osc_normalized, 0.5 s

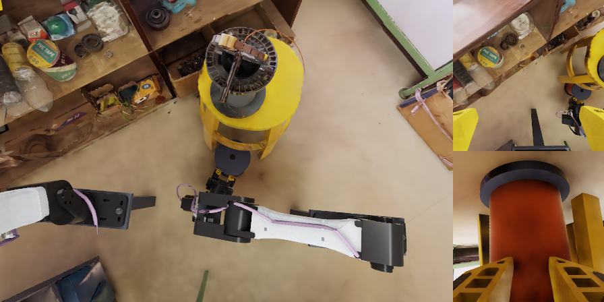R 136 -1 109, 75 -21 -63, 33 94 8, 33. L 273 355 785, 43 0 -90, 2 -100 1, 94. Camera 57 -12 1041, 18 2 -98, 9 -100 0

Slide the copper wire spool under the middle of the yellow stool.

[0.005, 0.003, -0.149, 0.005, 0.067, 0.010, 0.30, 0.000, 0.000, 0.000, 0.000, 0.000, 0.000, -1.00]
